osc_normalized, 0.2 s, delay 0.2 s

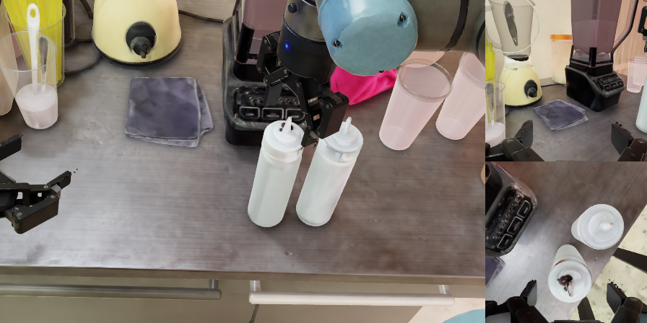R 508 -146 231, 0 0 -100, -84 -54 0, 80. L 476 177 164, 78 -57 -25, -59 -81 0, 87. Camera -3 0 801, 61 -11 -79, -3 -99 12

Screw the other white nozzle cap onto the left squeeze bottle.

[0.000, 0.005, 0.075, 0.000, 0.000, 0.000, -0.83, 0.000, 0.000, 0.000, 0.000, 0.000, 0.000, -1.00]
